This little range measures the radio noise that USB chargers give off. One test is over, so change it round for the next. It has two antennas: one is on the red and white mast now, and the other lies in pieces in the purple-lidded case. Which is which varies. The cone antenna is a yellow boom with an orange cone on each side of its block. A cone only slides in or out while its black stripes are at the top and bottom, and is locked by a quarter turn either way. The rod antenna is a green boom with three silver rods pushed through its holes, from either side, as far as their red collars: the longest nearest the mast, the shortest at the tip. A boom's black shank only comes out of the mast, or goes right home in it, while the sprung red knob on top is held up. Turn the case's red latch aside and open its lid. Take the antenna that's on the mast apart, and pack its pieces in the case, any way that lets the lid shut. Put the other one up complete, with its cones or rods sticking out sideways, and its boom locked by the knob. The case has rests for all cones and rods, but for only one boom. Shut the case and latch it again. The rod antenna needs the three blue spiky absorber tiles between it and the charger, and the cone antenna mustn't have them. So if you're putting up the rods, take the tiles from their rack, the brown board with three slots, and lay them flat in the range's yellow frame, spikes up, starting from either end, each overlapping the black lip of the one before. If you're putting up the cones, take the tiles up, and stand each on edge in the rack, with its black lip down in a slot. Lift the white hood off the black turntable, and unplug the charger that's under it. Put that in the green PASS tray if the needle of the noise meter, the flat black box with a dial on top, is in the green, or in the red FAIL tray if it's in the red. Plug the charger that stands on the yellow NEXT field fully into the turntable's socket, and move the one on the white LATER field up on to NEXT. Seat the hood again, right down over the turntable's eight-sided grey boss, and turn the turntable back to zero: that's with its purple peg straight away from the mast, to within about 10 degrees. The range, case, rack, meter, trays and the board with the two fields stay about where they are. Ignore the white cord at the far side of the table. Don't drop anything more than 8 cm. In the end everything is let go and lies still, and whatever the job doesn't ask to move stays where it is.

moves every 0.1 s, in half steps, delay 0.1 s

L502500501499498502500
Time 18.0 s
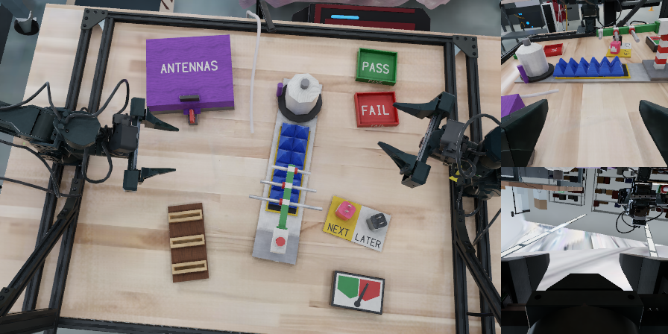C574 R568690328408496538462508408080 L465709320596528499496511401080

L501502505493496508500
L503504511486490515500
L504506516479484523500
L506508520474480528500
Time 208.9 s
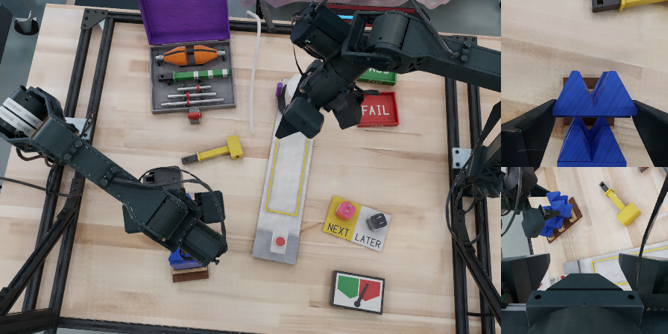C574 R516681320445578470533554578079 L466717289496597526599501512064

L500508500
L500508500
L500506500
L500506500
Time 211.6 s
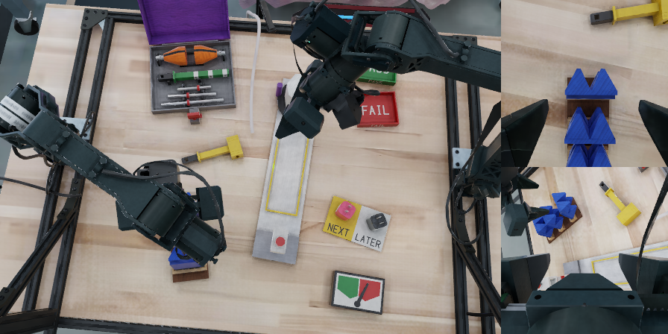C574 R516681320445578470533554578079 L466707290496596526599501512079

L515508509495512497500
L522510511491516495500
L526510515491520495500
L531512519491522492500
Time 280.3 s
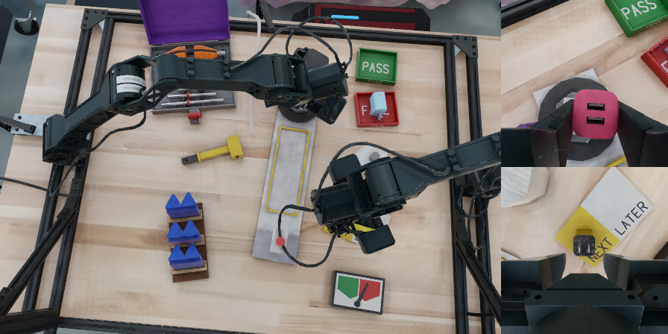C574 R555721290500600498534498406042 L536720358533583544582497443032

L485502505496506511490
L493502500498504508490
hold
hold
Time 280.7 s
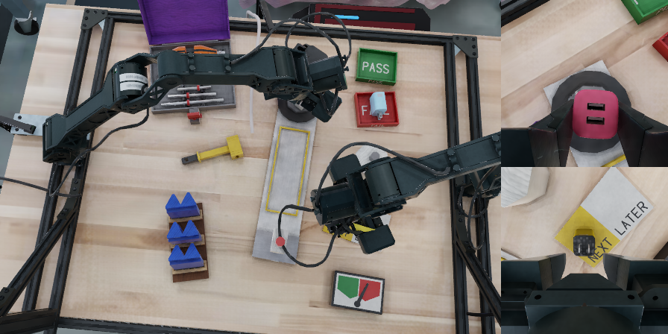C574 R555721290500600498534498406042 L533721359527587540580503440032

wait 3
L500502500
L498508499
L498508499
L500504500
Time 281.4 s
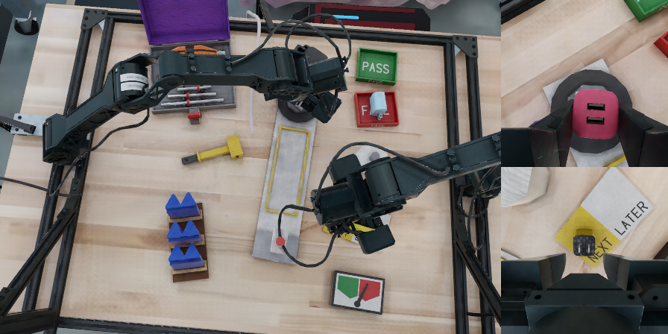C574 R555721290500600498534498406042 L533722359527588540580503440032

L500502500
L500502500
L500506500
L499506502
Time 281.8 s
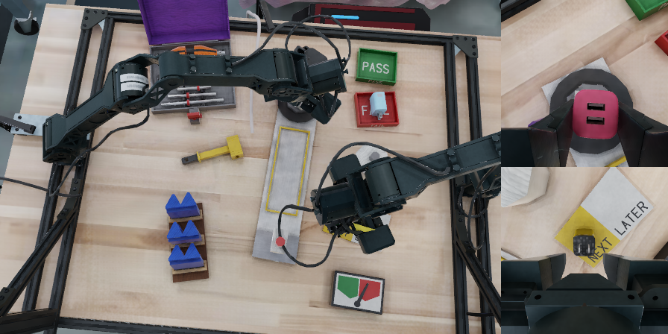C574 R555721290500600498534498406042 L533722359527588540580503440032

L499506502
L499504502
L500504500
L499506502
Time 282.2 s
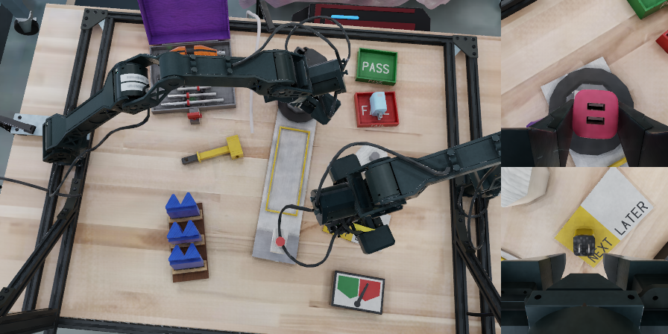C574 R555721290500600498534498406042 L533723359527587540580503440032

L499504502
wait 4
L500504500
L500508500
L500512500
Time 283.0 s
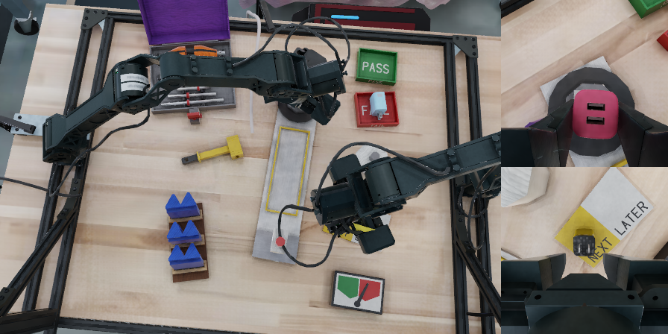C574 R555721290500600498534498406042 L533724359527587540580503440032

L500508500
L500506500
L500506500
L500506500
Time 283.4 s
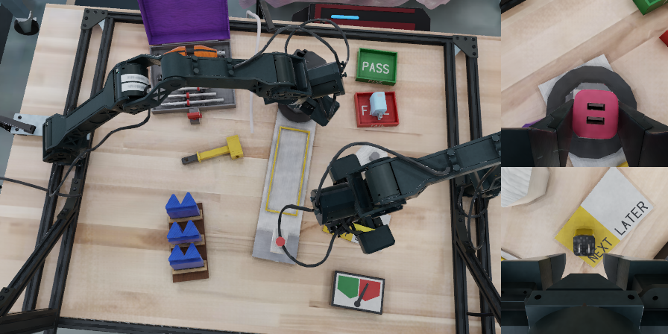C574 R555721290500600498534498406042 L533726359527588540580503440032

L500506500
L500506500
L500508500
L500500500
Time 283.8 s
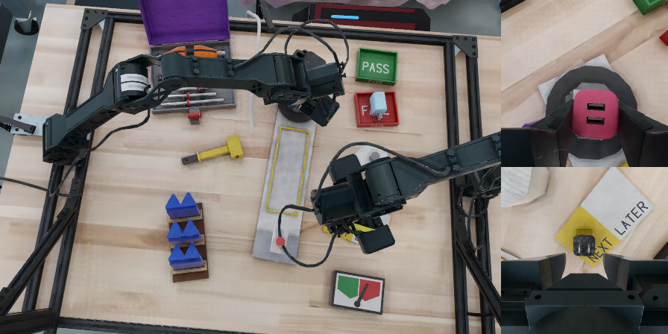C574 R555721290500600498534498406042 L533726359528587540580503440032

hold
hold
hold
hold
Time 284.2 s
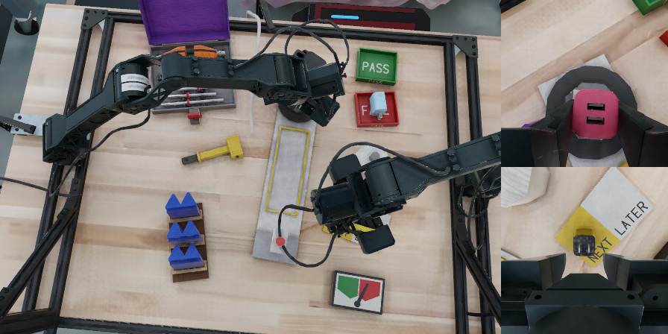C574 R555721290500600498534498406042 L533726359527587540580503440032

L500502500500500500514
L500502500500500500514
L500502500500500500511
hold
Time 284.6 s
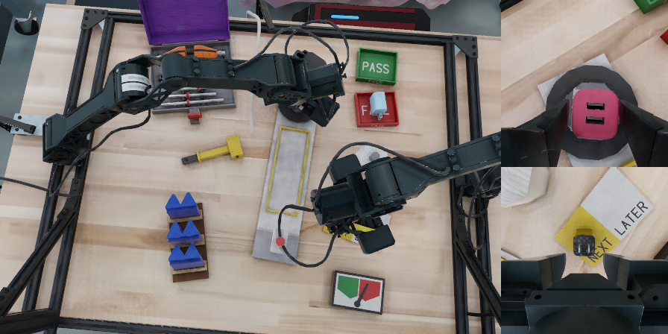C574 R555721290500600498534498406042 L533726359527587540580503440043

hold
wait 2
L496472495
L492446490
L490430489500500500536
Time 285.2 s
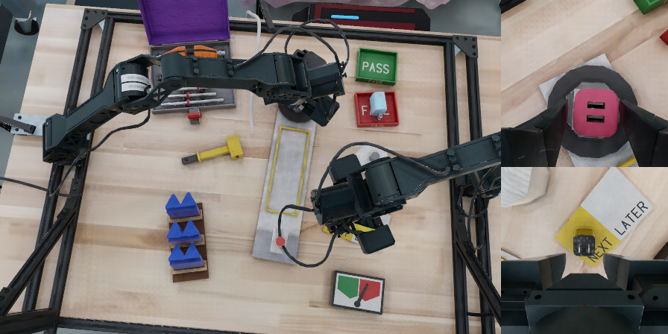C574 R555721290500600498534498406042 L533724359527588540580503439044

L490430489501500498536
L494460494500500500524
L498486499500500500506
hold
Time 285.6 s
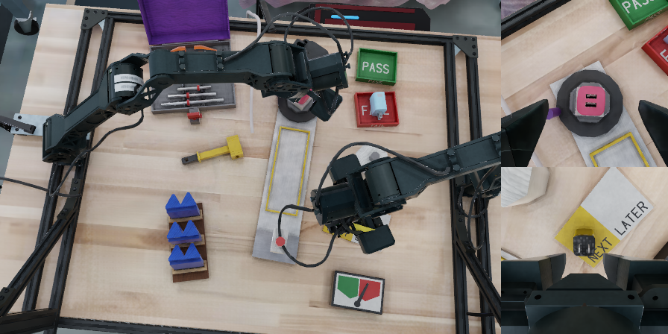C574 R555721290500600498534498406042 L532713357528587540579503439079

hold
hold
hold
L502500501
L506500494505502496500
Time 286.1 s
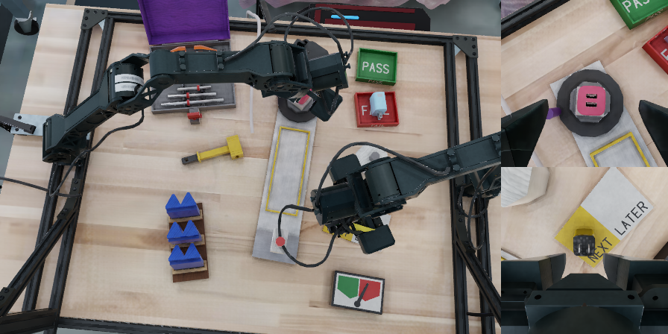C574 R555721290500600498534498406042 L532713357527587540579503439079

L508500491510506492500
L509500485513508489500
L510498480515510486500
L507498476518510485500
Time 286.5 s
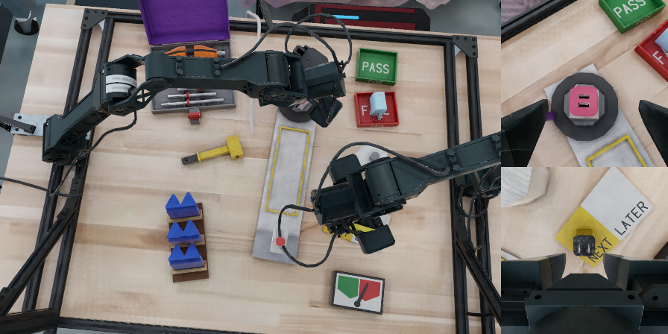C574 R555721290500600498534498406042 L533713355533584544577503437079

L504498474519510484500
L498494473521510480500
L489494472521508480500
L482494473521508480500
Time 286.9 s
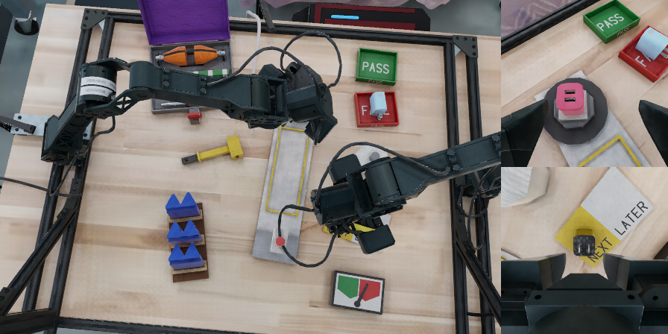C574 R555721290500600498534498406042 L533713350547571552572502431079

L477494472519508481500
L471496475516506484500
L470494480514504485500
L473496483512502488500
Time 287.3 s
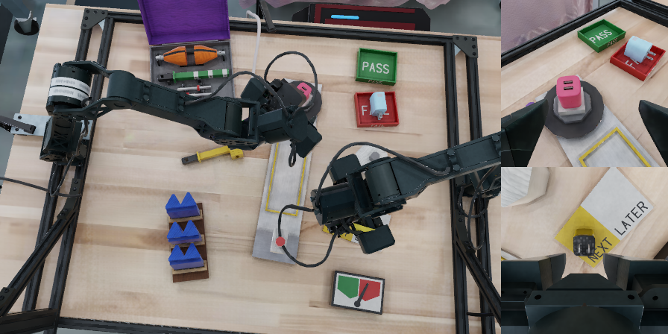C574 R555721290500600498534498406042 L529712345558559557569503428079

L477496488508502491500
L485496493504502493500
L494500499
hold
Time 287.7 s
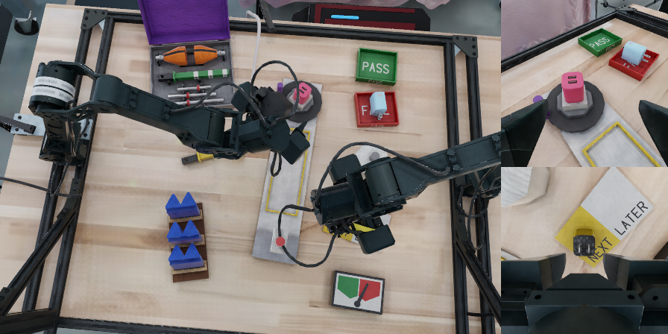C574 R555721290500600498534498406042 L525711343563551559568502427079

hold
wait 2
L495504497503500499500
L484512492506500494500
L469524489508500491500
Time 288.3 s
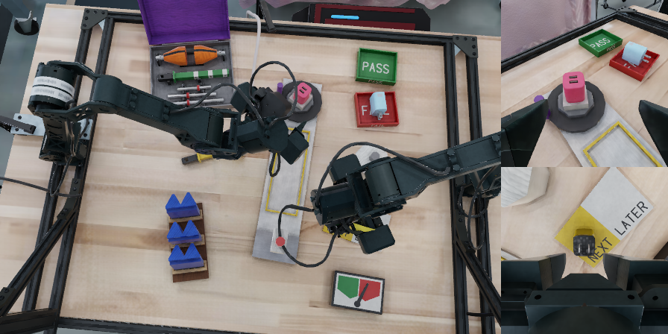C574 R555721290500600498534498406042 L524711343563549560568502427079

L454532487510502487500
L446528489511502486500
L447522491510500487500
L464512497505500491500
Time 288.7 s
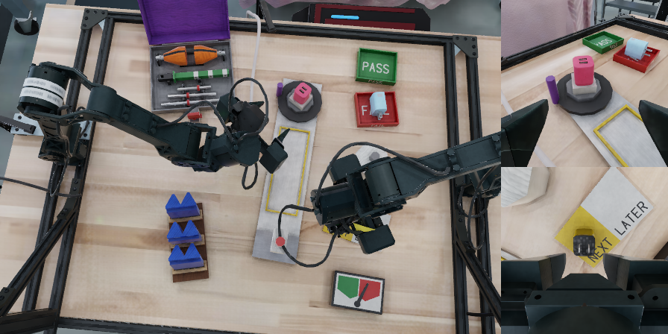C574 R555721290500600498534498406042 L516716341567541562567501426079

L484504500
hold
hold
hold
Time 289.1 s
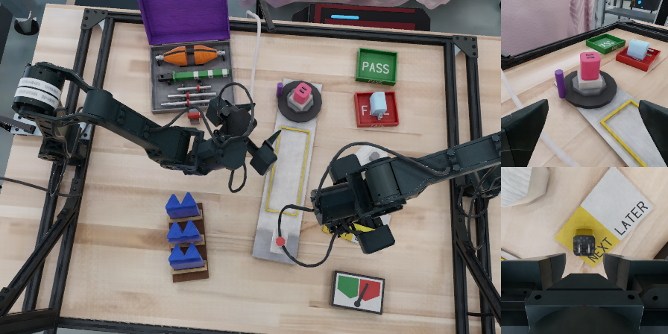C574 R555721290500600498534498406042 L512717340569536563567500426079

hold
R503478518498504503500
R511438548497514510500
R515426556497518510500
R511458532500512504500
R503490507
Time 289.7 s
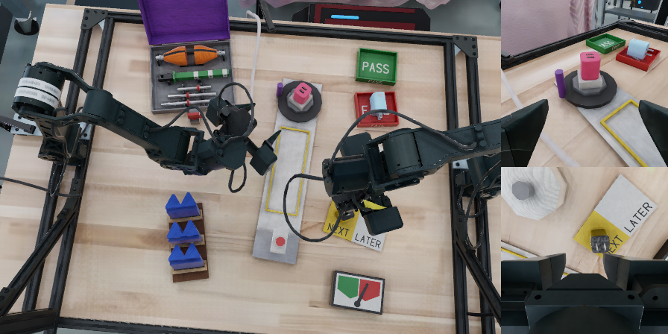C574 R557711298496600497526498403042 L512717340569536563567500426079

hold
hold
hold
R505502515498504503500
R522502548497514510500
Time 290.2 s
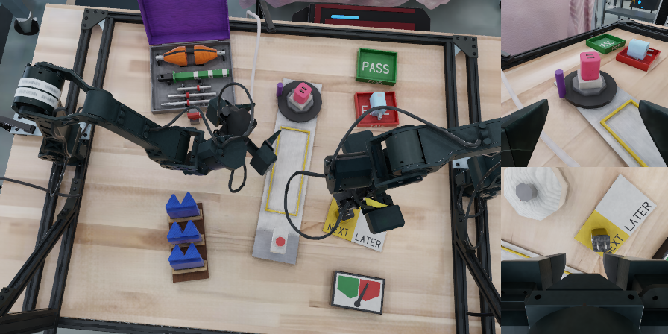C574 R557710298495600497526498403042 L512717340569536563567500426079

R542506581497528517500
R559512592498534520500
R559516580499532518500
R542514551500522512500
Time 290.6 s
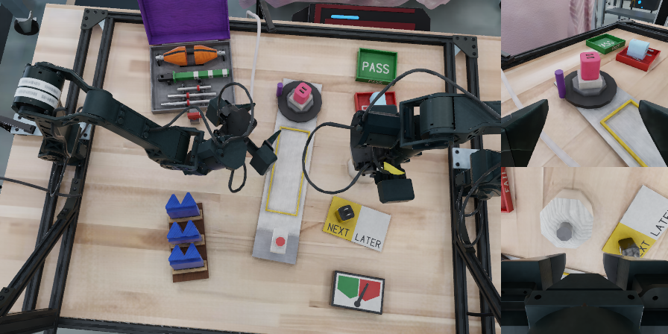C574 R565711312485599497509498400042 L512717340569536563567500426079

R518506520500508507500
R502502504
hold
hold
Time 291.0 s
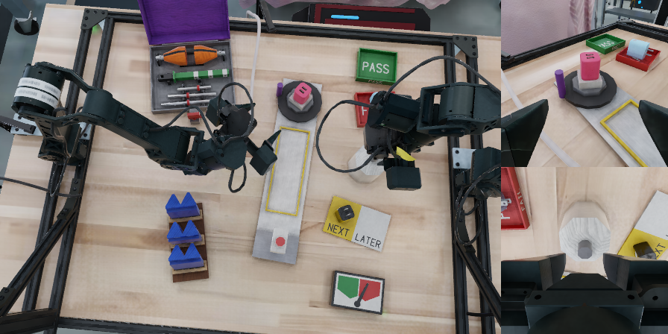C574 R571713318479598498500498400042 L512717340569536563567500426079

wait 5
R500504500
R500510500
R498512499
R498510499
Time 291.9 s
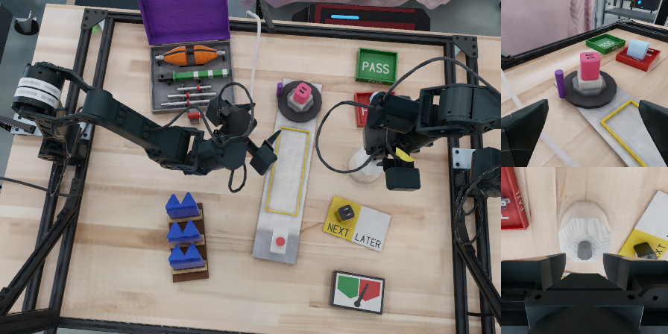C574 R570714318479598498500498400042 L512717340569536563567500426079

R497510501
R497510501
R497510501
R498510499
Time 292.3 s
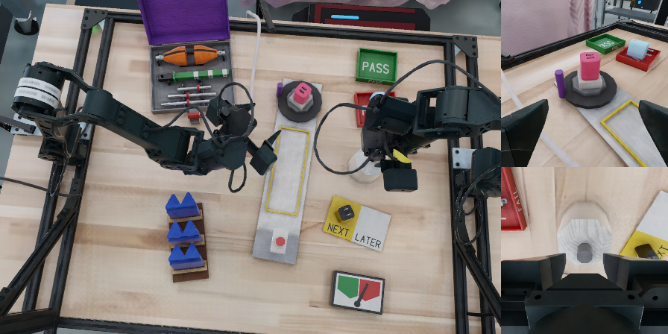C574 R570716318479598498501498400042 L512717340569536563567500426079

R498510499
R497510501
R497510501
R498510499
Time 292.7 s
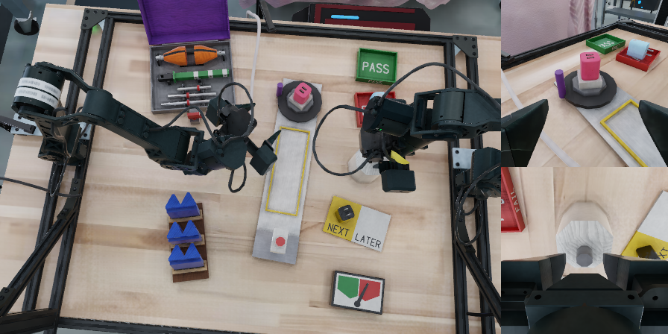C574 R570717318479598498501498400042 L512717340569536563567500426079

R498508499
R499506502501500498491
R500502500501500498491
R499500502500500500482
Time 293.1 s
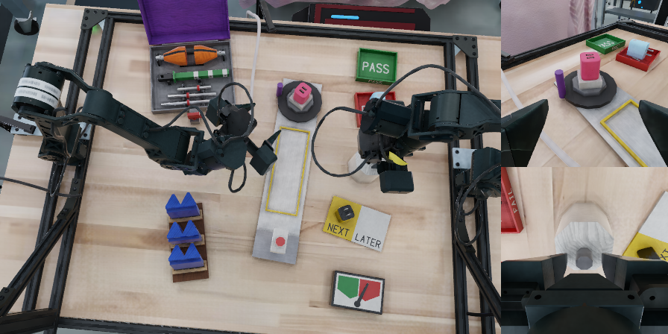C574 R569719318479598498501498400037 L512717340569536563567500426079

R497500501500500500482
R500500500500500500482
R500500500500500500486
R500500500500500500488
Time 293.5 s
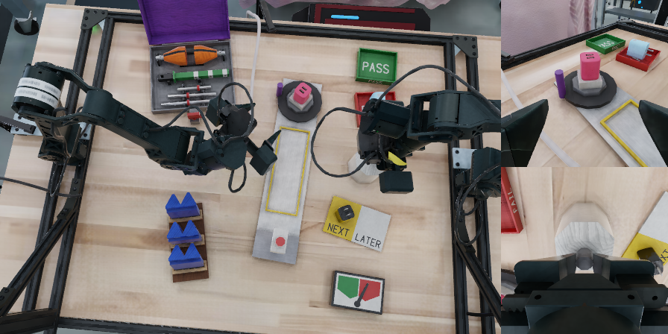C574 R569719318479598498501498400018 L512717340569536563567500426079

R499498502500500500492
R499498502500500500492
R500498500500500500492
hold
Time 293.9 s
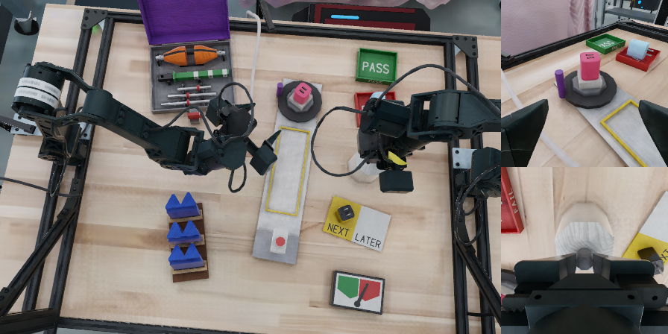C574 R569719318479598498501498400018 L512717340569536563567500426079

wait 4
R500460500
R500420500
R500400500
R503400499
R501400498
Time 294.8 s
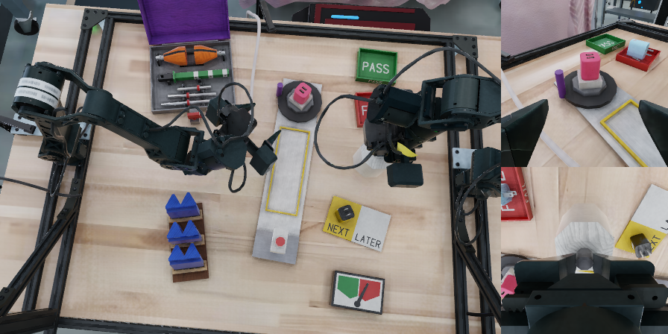C574 R569706318479598498501498400018 L512717340569536563567500426079

R501400498
R500442500
R502482501
hold
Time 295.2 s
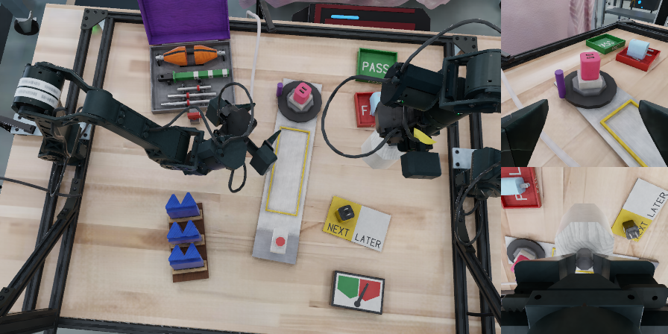C574 R569689318479598498501498400018 L512717340569536563567500426079

hold
hold
R493498503
R474494517
R449490535502498501490
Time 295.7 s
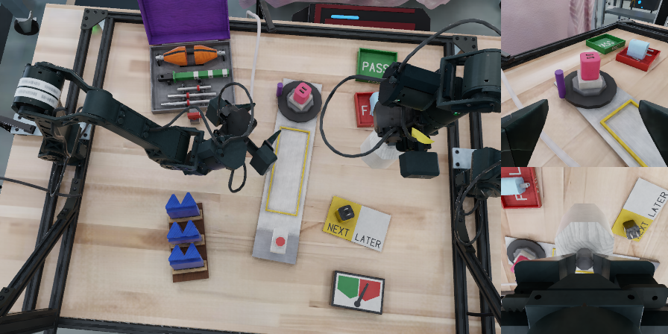C574 R568689319480598498500498400018 L512717340569536563567500426079

R428490554502496501490
R411492570500494500490
R403502587500494500490
R405512599
